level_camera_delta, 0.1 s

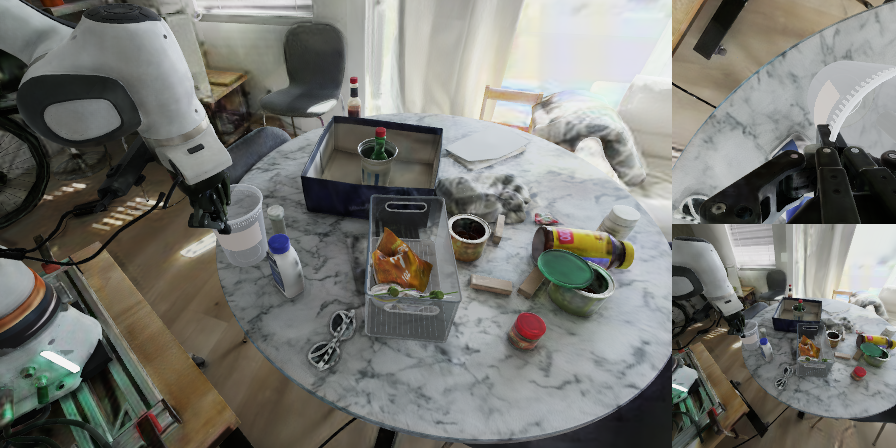R -222 413 437, 1 100 8, 10 -8 99, 3. Camera 571, -3 69 73, 100 5 0

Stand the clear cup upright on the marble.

R504520503503499500497
